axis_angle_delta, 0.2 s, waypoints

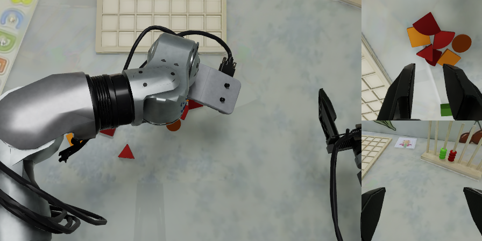R 275 -232 110, 93 19 -32, 20 -98 -1, 82. L 280 23 48, -2 1 -100, -96 29 2, 29. Camera 151 5 686, 13 1 -99, 3 -100 0

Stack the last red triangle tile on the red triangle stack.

right position: 0.0 0.0 0.0; rotation: 0.14 0.20 -0.97 0.1
left position: 0.4 -0.3 -0.5; rotation: 0.00 -0.10 0.99 5.2; gripper: 2.7
